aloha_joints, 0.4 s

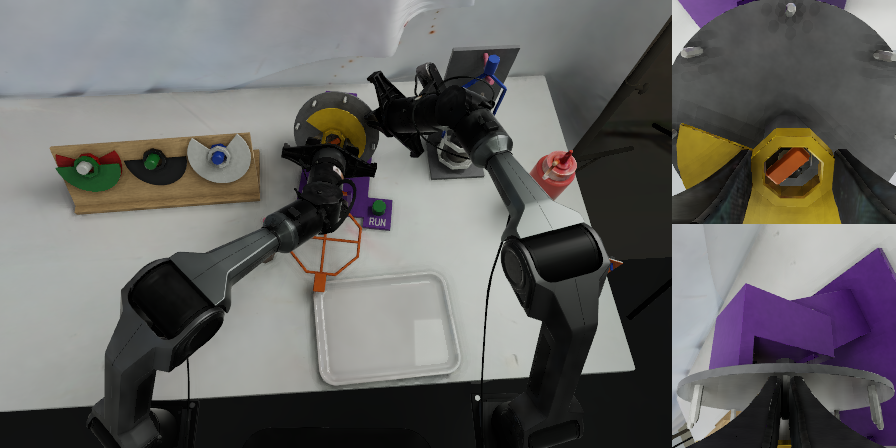R joints 17 121 -102 35 42 39, 523 -83 184, 49 52 -70, -49 -50 -71, 5. L joints -44 122 -88 77 33 92, 484 -6 161, 86 -8 -50, 18 97 15, 42. Camera -5 -8 871, 42 0 -91, -2 -100 -1
[-0.769, 2.129, -1.532, 1.335, 0.571, 1.606, 0.42, 0.290, 2.114, -1.784, 0.603, 0.738, 0.678, 0.05]

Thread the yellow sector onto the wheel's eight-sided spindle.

[-0.760, 2.160, -1.560, 1.319, 0.556, 1.640, 0.30, 0.286, 2.114, -1.786, 0.606, 0.747, 0.678, 0.00]
